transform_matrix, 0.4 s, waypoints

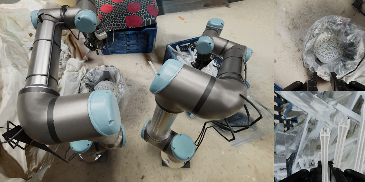R 472 -379 205, -13 -6 -99, 39 -92 0, 15. L 459 217 349, 0 1 -100, -67 75 0, 30. Camera -156 -32 953, 52 3 -85, 7 -100 0
right matrix: 0.910 0.392 -0.134 0.472 0.387 -0.920 -0.057 -0.379 -0.146 0.000 -0.989 0.205; gripper: 0.015
left matrix: -0.747 -0.665 0.002 0.459 -0.665 0.747 0.008 0.217 -0.007 0.004 -1.000 0.349; gripper: 0.030

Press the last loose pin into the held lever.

right matrix: 0.910 0.393 -0.134 0.471 0.389 -0.919 -0.057 -0.378 -0.145 0.000 -0.989 0.200; gripper: 0.000
left matrix: -0.746 -0.665 0.002 0.459 -0.665 0.746 0.008 0.217 -0.007 0.004 -1.000 0.349
